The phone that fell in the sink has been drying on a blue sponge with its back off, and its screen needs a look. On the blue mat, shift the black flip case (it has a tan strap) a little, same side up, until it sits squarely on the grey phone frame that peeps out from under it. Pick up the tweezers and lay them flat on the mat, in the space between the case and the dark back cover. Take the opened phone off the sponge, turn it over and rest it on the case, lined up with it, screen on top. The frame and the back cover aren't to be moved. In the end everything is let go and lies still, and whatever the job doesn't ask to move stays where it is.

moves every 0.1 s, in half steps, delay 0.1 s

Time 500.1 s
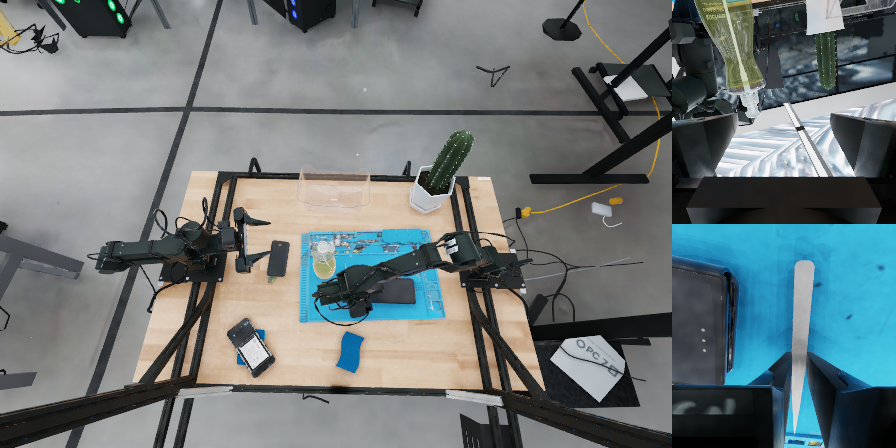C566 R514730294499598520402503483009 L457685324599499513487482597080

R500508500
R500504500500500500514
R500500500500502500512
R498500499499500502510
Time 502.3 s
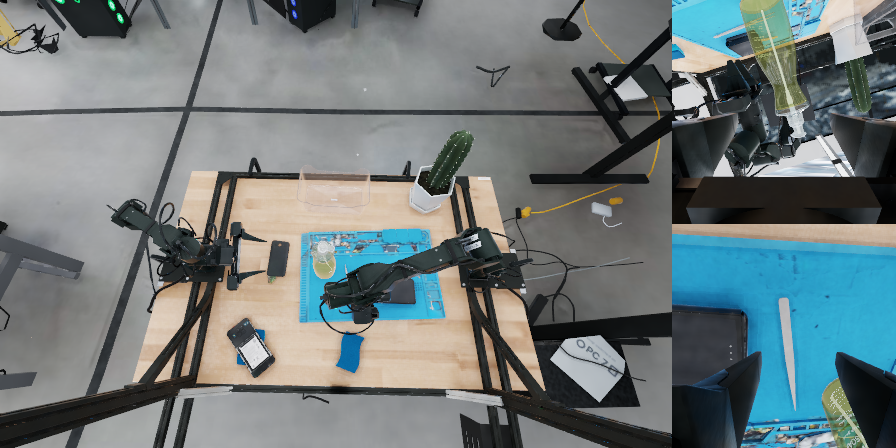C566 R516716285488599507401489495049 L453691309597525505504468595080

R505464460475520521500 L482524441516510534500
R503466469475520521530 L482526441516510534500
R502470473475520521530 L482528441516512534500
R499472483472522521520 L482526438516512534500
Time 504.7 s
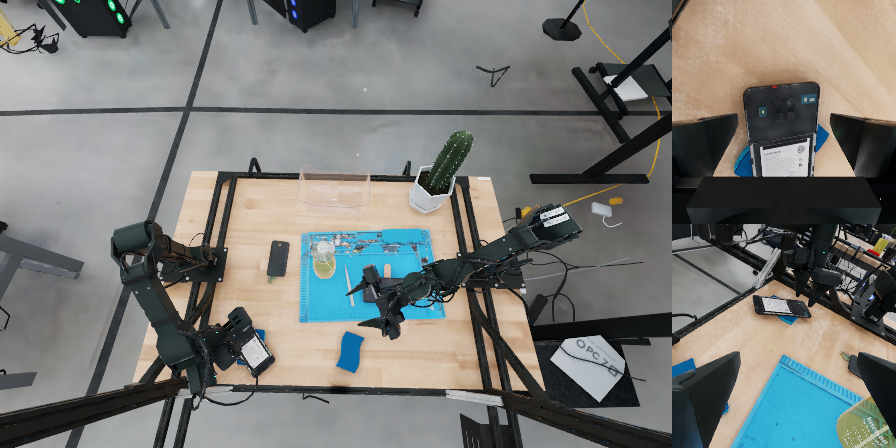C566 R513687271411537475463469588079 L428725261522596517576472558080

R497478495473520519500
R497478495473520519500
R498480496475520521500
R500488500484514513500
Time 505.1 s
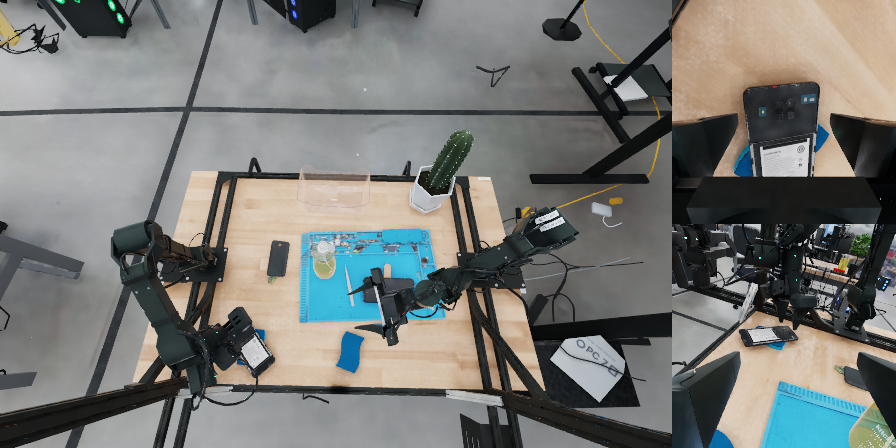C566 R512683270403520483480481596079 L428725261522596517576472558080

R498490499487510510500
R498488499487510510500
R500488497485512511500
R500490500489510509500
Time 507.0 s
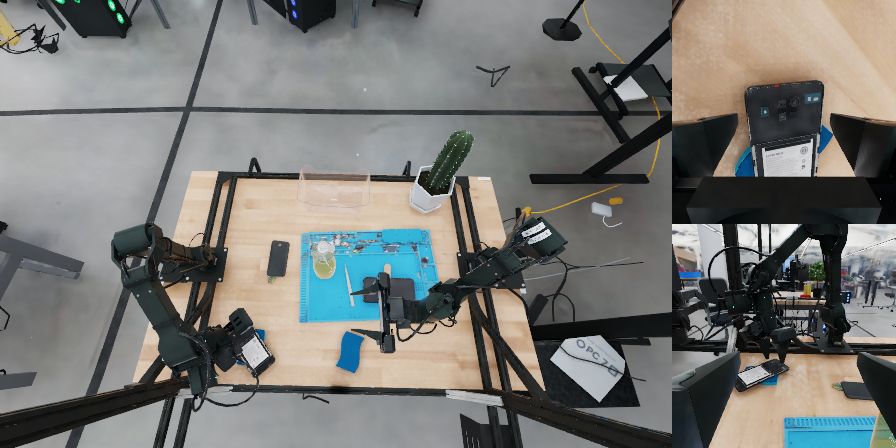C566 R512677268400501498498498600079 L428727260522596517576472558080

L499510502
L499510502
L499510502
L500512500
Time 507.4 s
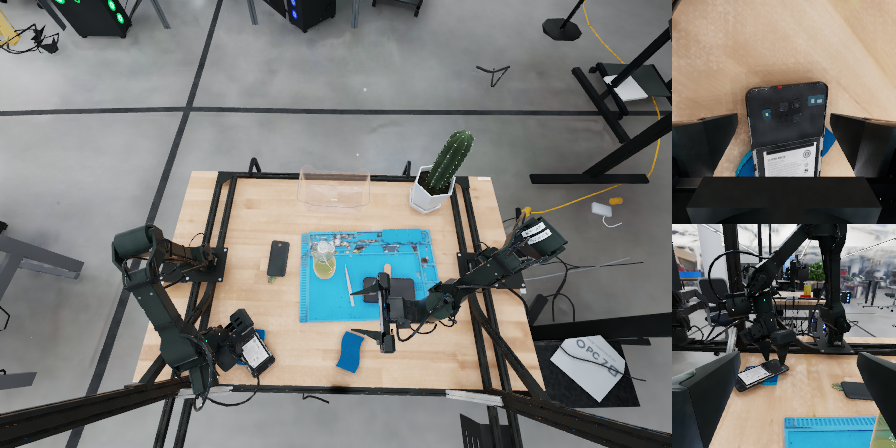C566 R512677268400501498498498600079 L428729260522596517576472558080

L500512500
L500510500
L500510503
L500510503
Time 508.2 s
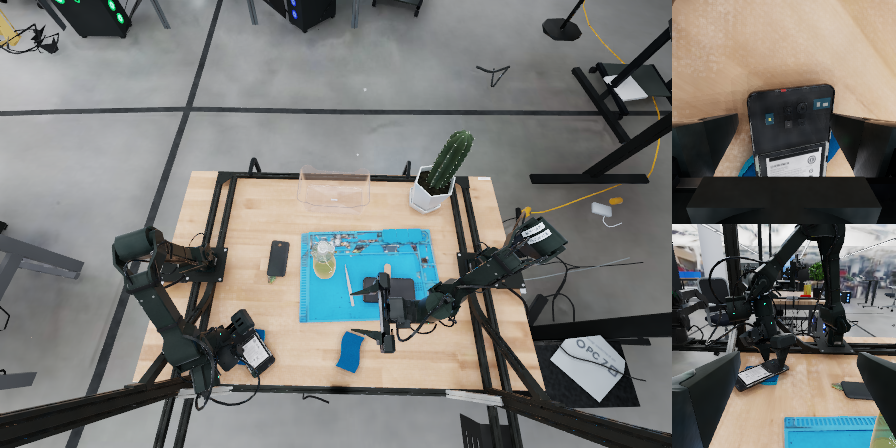C566 R512678268400501498498498600079 L428731260522596517577472558079

hold
L505496504
L509492508
L512496510495500503500
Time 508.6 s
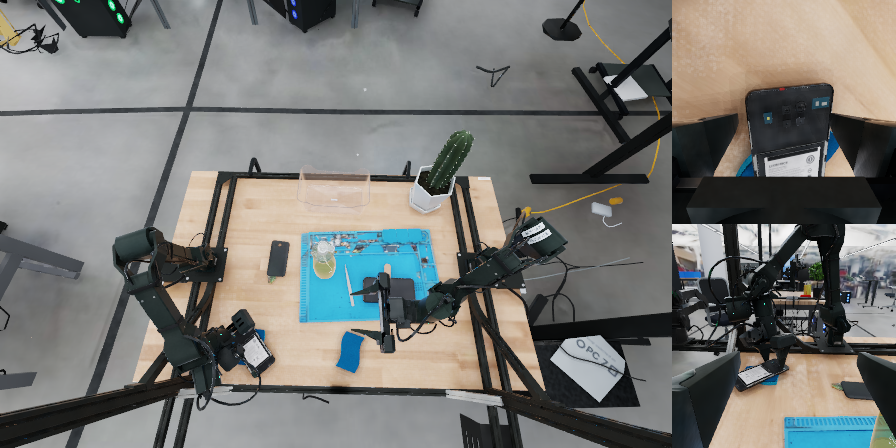C566 R512678268400501498498498600079 L429731260522596517576472559079

L511500509492500506500
L505504507495500506500
L502506501491500511500
L502508501486502517500
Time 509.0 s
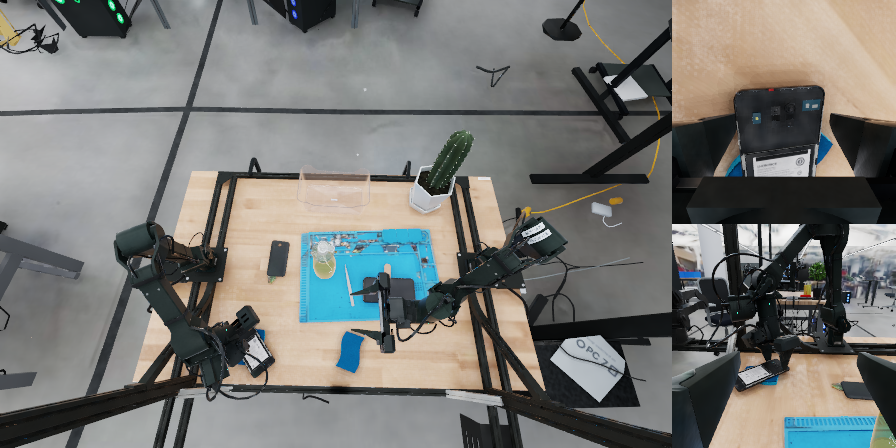C566 R512678268400501498498498600079 L431731262518597513577477560080

L500506503486500517500
L497508500487500518500
L495508496486500520500
L495508496486500517500
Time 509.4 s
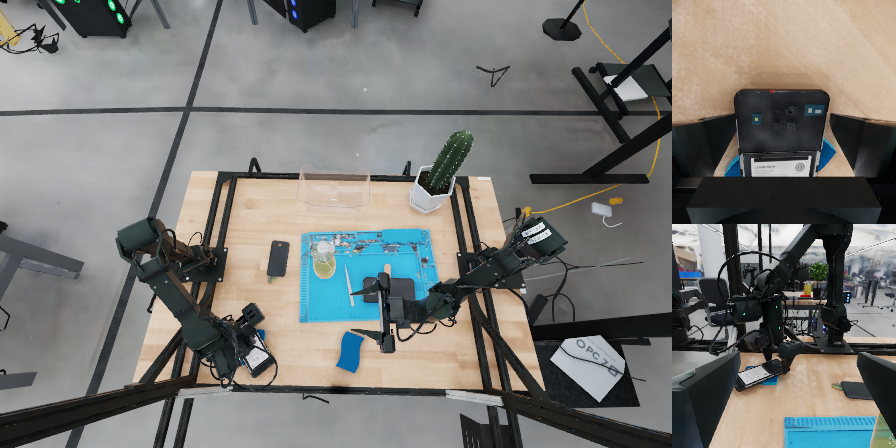C566 R512678268400501498498498600079 L431733262506600504578492562080

L496504499492502509481
L498502499497500503481
L498500499500500500485
L500500500500500500485
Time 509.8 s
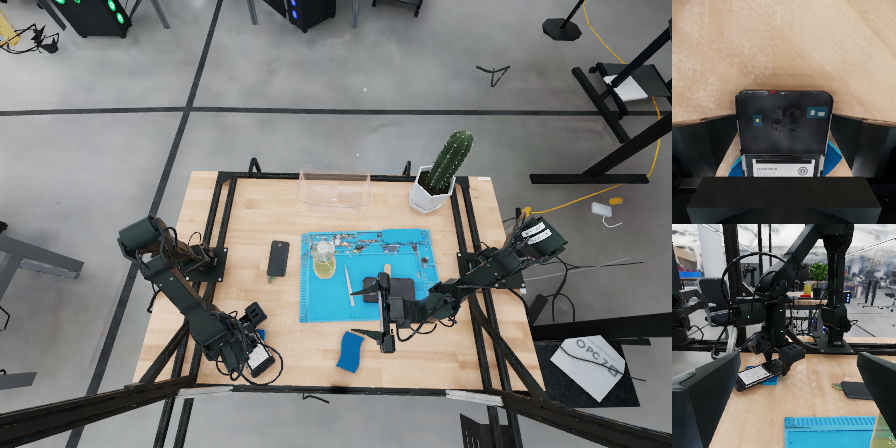C566 R512678268400501498498498600079 L430734261501600499579500561077

L500500500500500500485
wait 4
L502462501
L503426503498500499490
L523428504492494485490
L542450506488488474490
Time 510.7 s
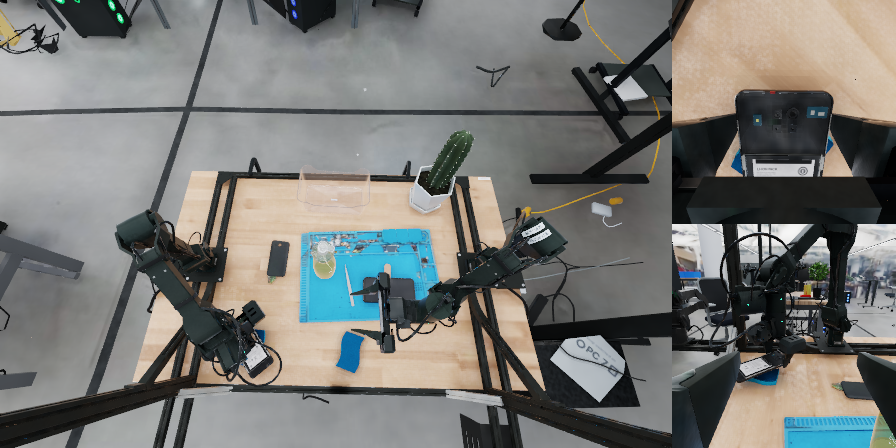C566 R512678268400501498498498600079 L431725262501600498579500562077

L556470508484484466490
L556476508484482466490
L556482508484482466490
L556480508484484466490
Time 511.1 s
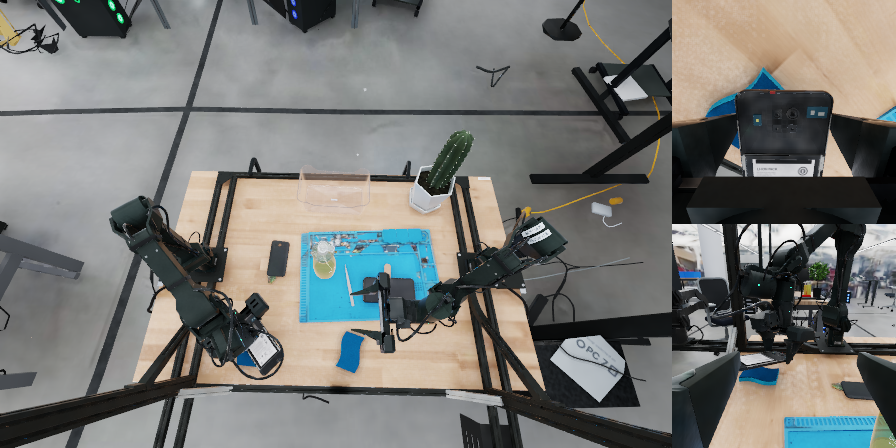C566 R512678268400501498498498600079 L441719263524597489571490570077

L556480508484484466490
L556480508484484466490
L555482509484484466490
L555480509483484467490
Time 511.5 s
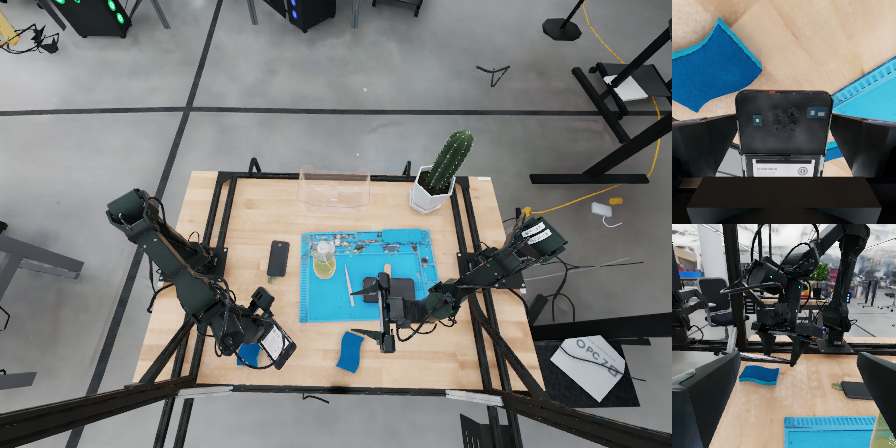C566 R512678268400501498498498600079 L452716264547587483560483578077

L555478509483484467490
L556478508484484466490
L555480509484484466490
L555480509484484466490
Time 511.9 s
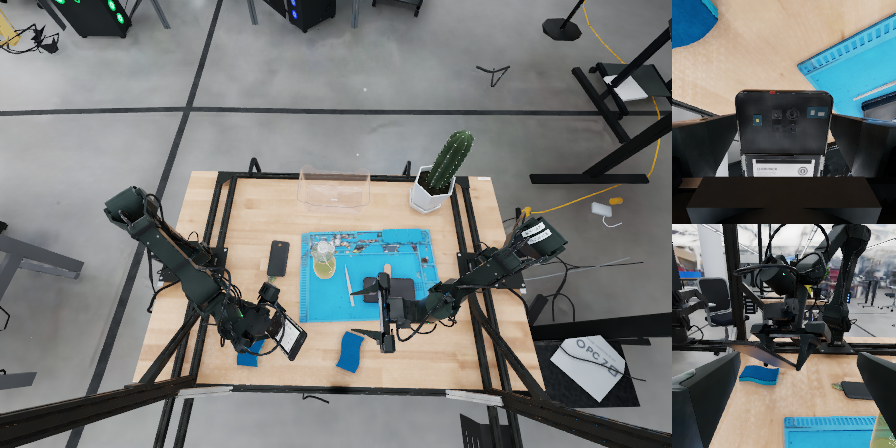C566 R512678268400501498498498600079 L463712266567571480547481586077

L555478509486484467490
L555480509484482469490
L555478509483484467490
L553478511484484466490
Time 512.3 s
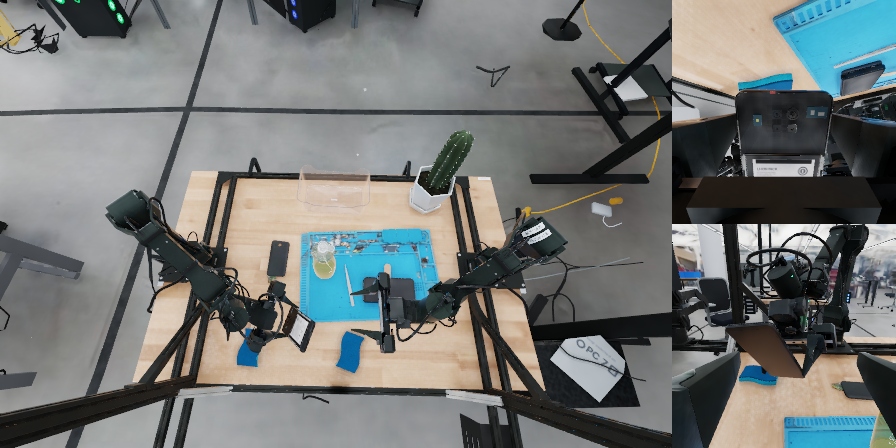C566 R512678268400501498498498600079 L475708267583552481532481593077

L553478511484484466490
L553478511484484466490
L553478511484484466490
L552478510484484466490
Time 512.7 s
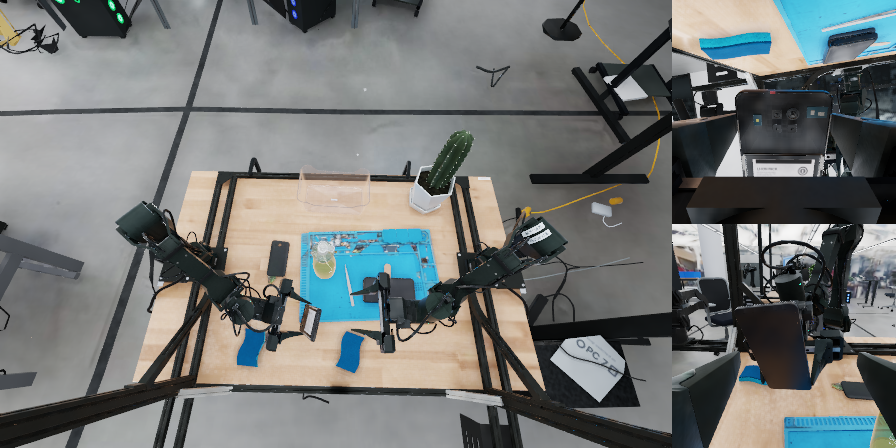C566 R512678268400501498498498600079 L486704269595530486518486597077

L557472506484486469490
L557468506488488474490
L551470504490490481490
L529482503493494489490
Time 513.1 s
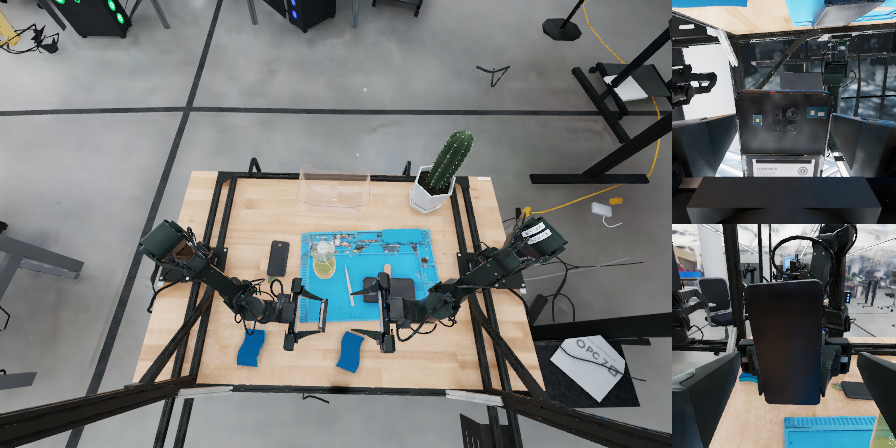C566 R512678268400501498498498600079 L497699270599509493507493599077

L540472502493494489490
L562458500493494486490
L546466502496494489490
L516488500
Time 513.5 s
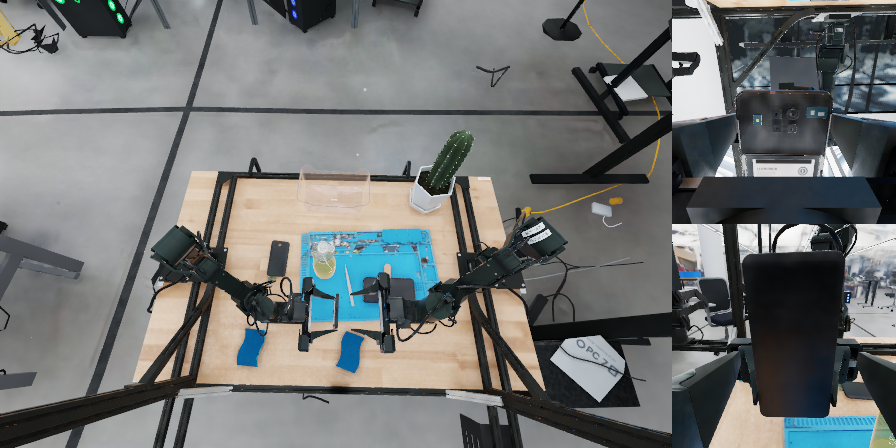C566 R512678268400501498498498600079 L506694271600501498502497600077

hold
hold
hold
hold
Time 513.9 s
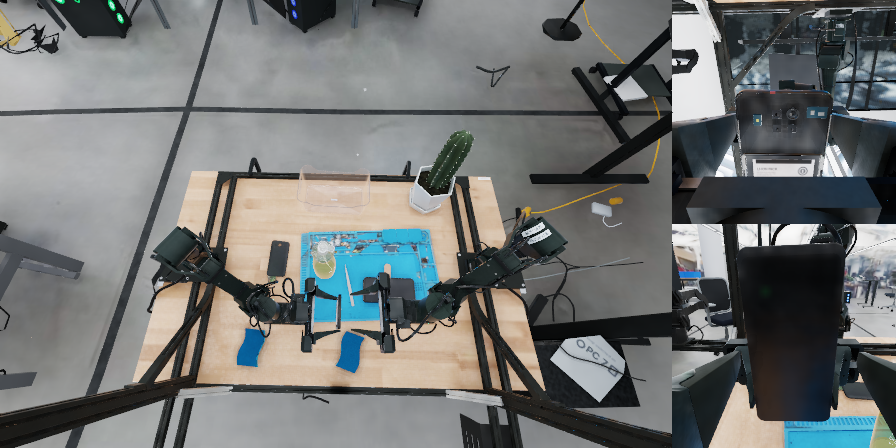C566 R511678268400501498498498600079 L507693270600501498502496600077

hold
R497502500
R493502499
R491504498502500501500
R491504498
R491504498504500501500
R491504498
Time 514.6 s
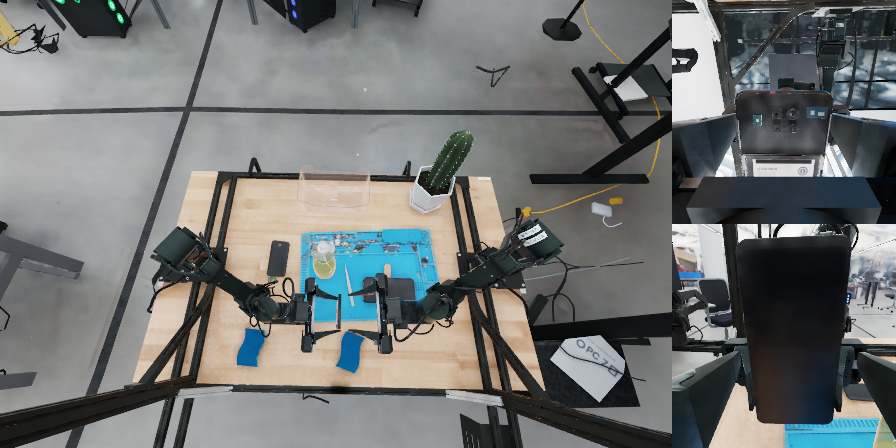C566 R510679268400501499499498600079 L507693270600501498502496600077

R491504498
R490506499
R491502498
R491502498502500501500
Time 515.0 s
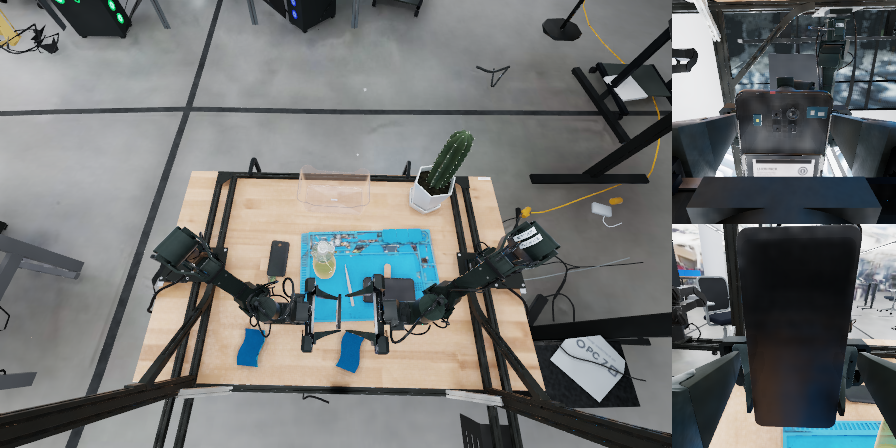C566 R508679268400501499498496600079 L507693270600501498502496600077

R491504498
R491502498
R490500499
R490500499
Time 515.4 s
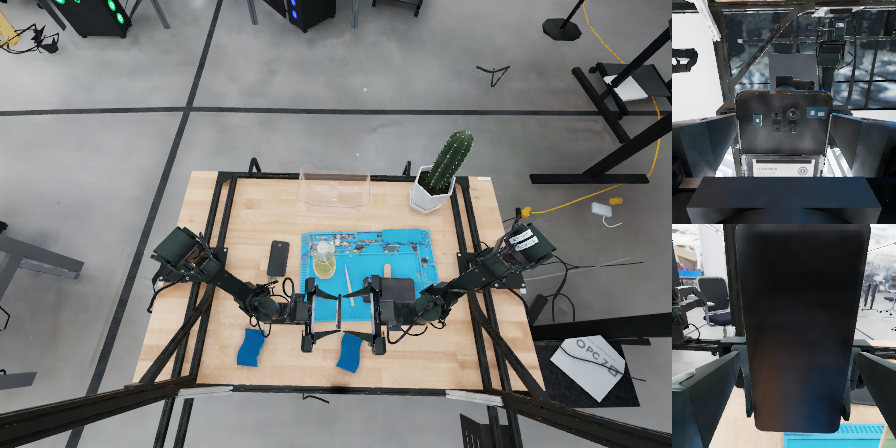C566 R506680268400500498498496600079 L507693270600500498502496600077

R490502499
R490500499
R490500499
R490500499
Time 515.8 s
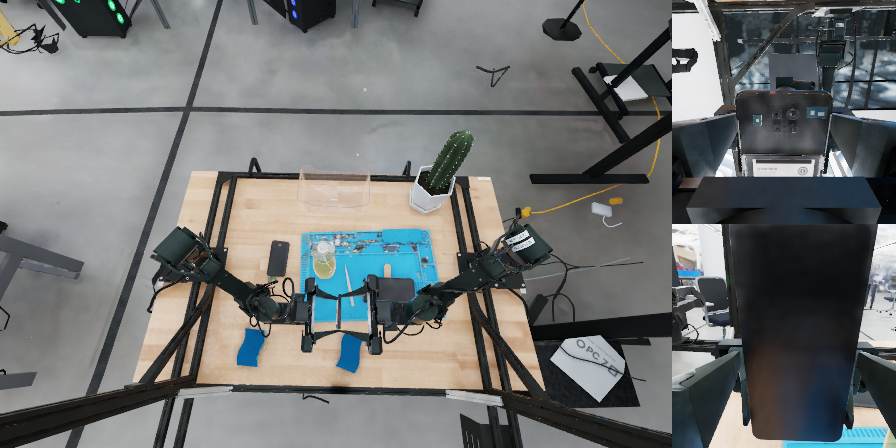C566 R504680268400500499499496600079 L507693270600500498502496600077

R493498499502500501481
R498500499502500501481
R500500500500500500485
R500500500500500500485
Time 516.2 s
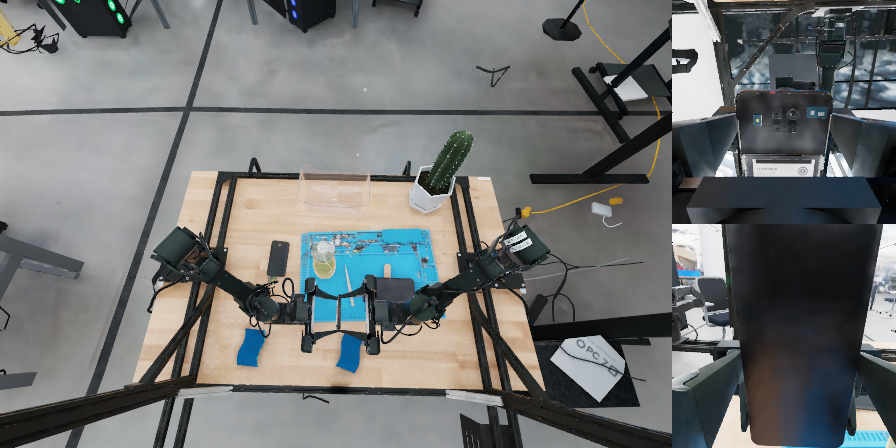C566 R503680268400500499499495600076 L507693270600501498502496600077

R501500498500500500485
hold
L500498500498500499514
hold
hold
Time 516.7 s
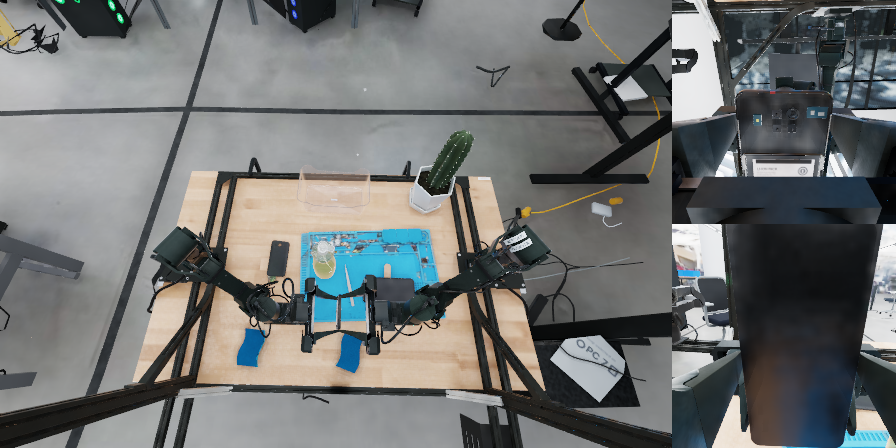C566 R503680268400500498498495600076 L507693270600500498502496600078

hold
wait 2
L480504502
L460502501
R510508506499500489490 L443498502
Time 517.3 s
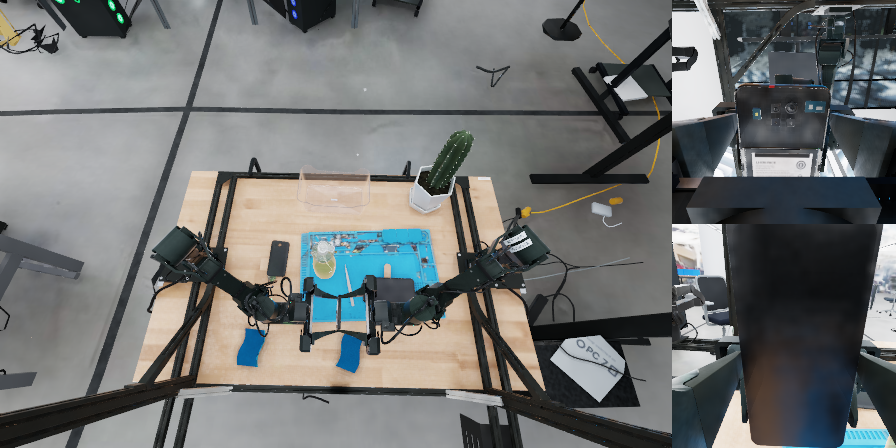C566 R503681268400501499499495600076 L505693270600500498502497600080

R521520512499500476490 L438492503
R528528516499500467490 L431490502
R528528516499500467490 L426488501
R524522515498500475490 L438490500
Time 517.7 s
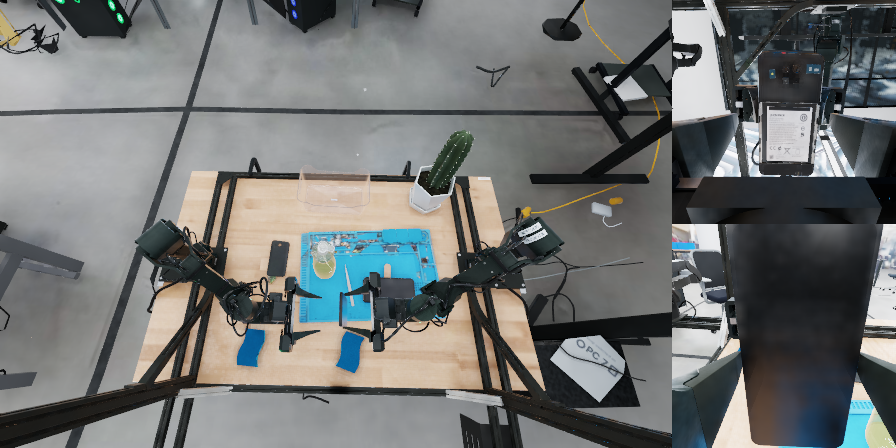C566 R508684270401517499498496600076 L492691270600499498502497600080

R524522515499502476490 L439488501
R527526515500502472490 L434488504
R524522512498500475490 L438490503
R527526515499500470490 L441488502
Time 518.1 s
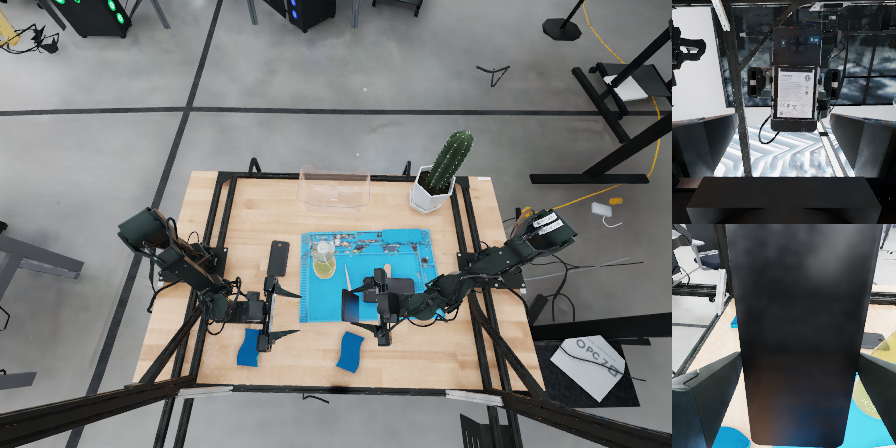C566 R513688273406535499498497600076 L479688271600499498502497600080

R533530517498500465490 L436488501
R537534521499502460490 L457494501
R537532521498502462490 L486498501
R539532519497500461490
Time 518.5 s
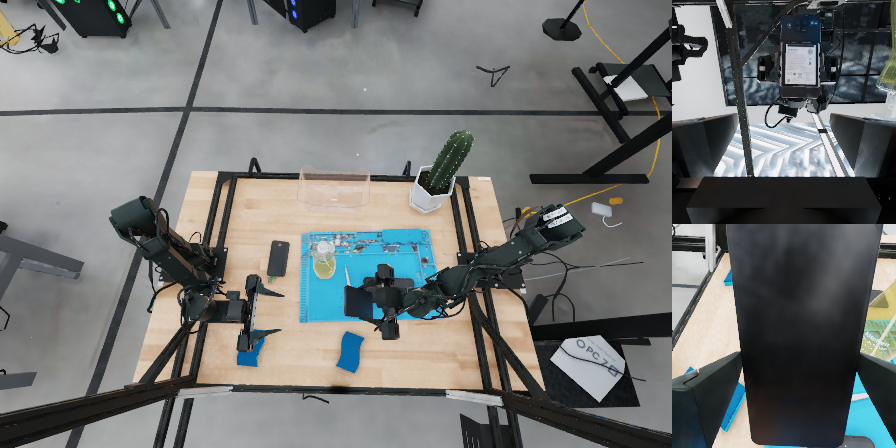C566 R519694276418557500498498600076 L469686271600498499501497600080

R539532519497500461490
R537534521498502459490
R539532519499502460490
R539532519499500460490
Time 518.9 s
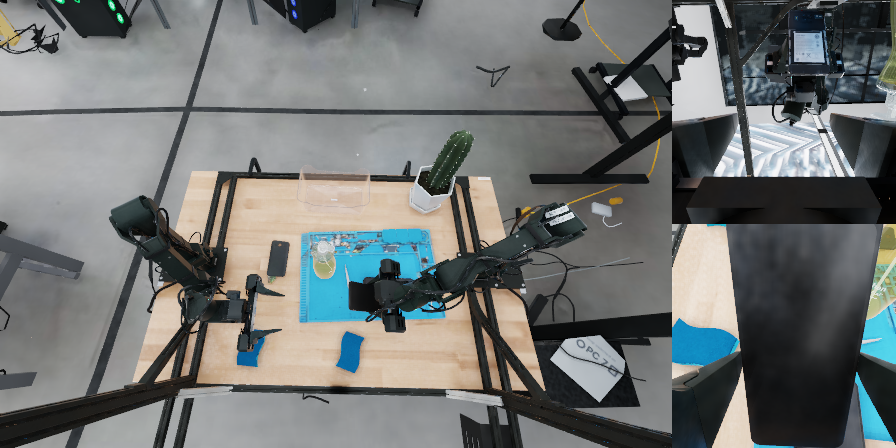C566 R527700281436577499499500600076 L470685271600498499501497600080

R539534522498500462490
R540534521497502461490
R537532521499502460490
R539530519499500460490
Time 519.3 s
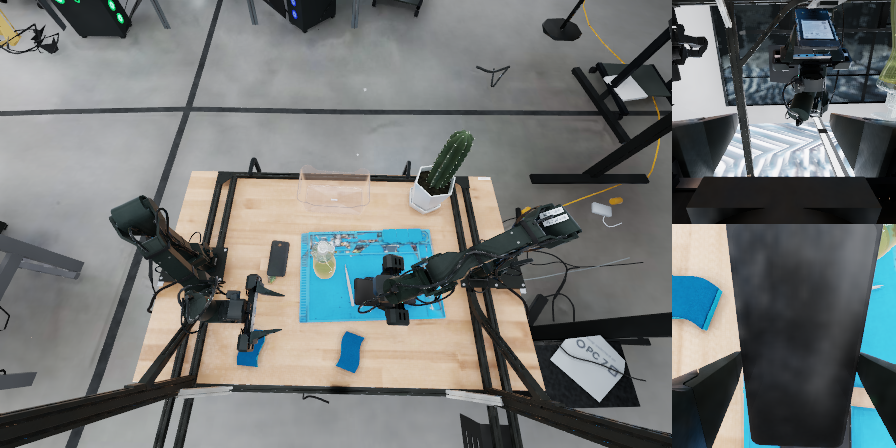C566 R535706285459591498501502600076 L470685271600498499501497600080

R540532521499500460490
R539532519498500459490
R539532519498500459490
R531540516499502467490
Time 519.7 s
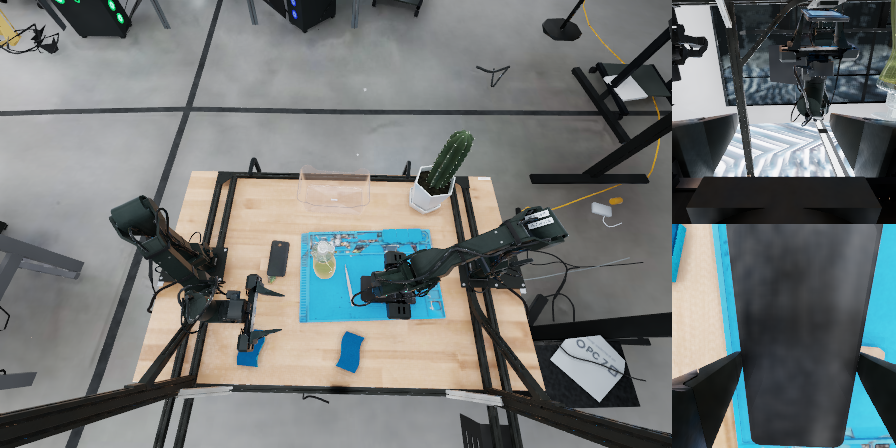C566 R542712289486599498502503600076 L470685271600498499501497600080

R522544511500502479490
R515540507499500486490
R507532504499500492490
R504528501
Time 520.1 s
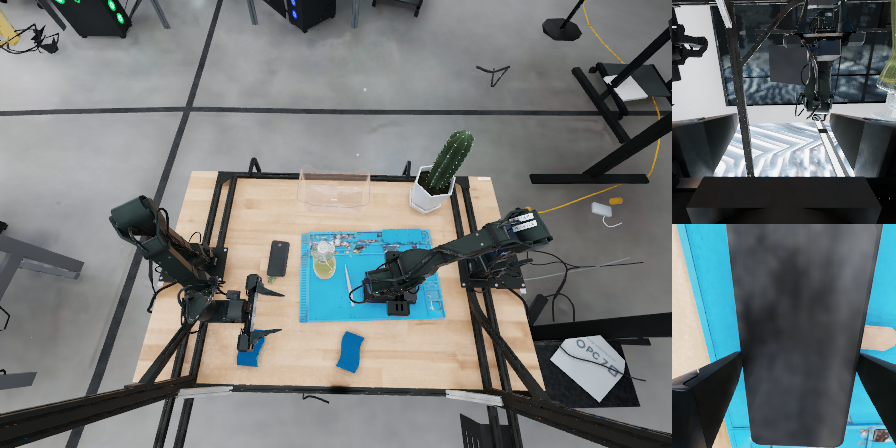C566 R546719291500600497503503600076 L470685271600498499501497600080

R502522501
R502518501
R502516501
R500514500
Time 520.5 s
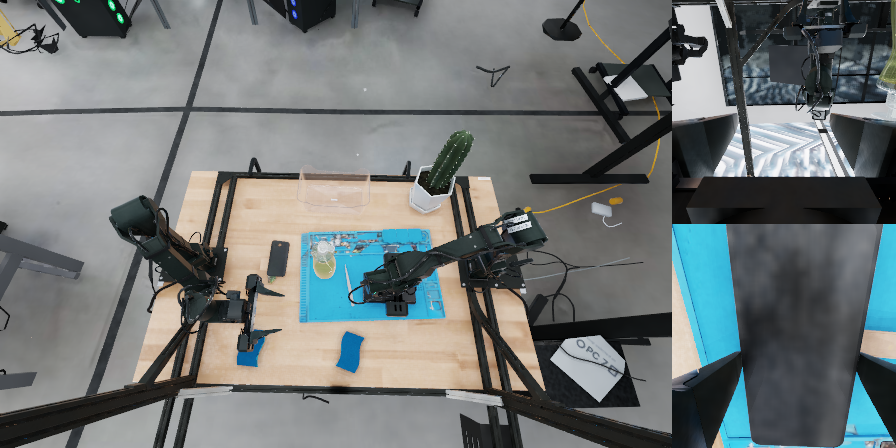C566 R546723291501600497503503600076 L470685271600498499501497600080

R500512500
R502512501
R503512500
R503510500
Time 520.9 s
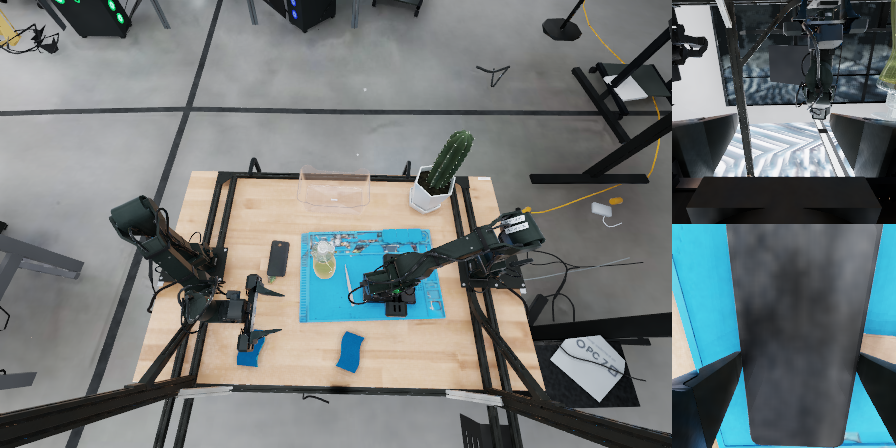C566 R546726291501600497503503600076 L470685271600498499501497600080

R502504501
hold
hold
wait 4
R501502498500500500514
